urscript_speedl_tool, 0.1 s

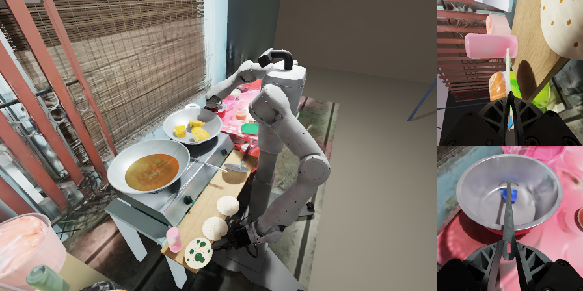R -36 809 1464, 6 75 66, 100 -4 -5, 16. L -29 846 376, -95 24 -21, 24 97 5, 4. Camera 1103, 0 62 78, 100 0 0

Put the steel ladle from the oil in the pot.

speedl(in_tool([0.007, -0.002, -0.005, -0.03, 0.01, 0.00]), a=5) # right
rq_move(148) # right
speedl(in_tool([0.000, 0.000, 0.000, 0.00, 0.00, 0.00]), a=5) # left
rq_move(255) # left
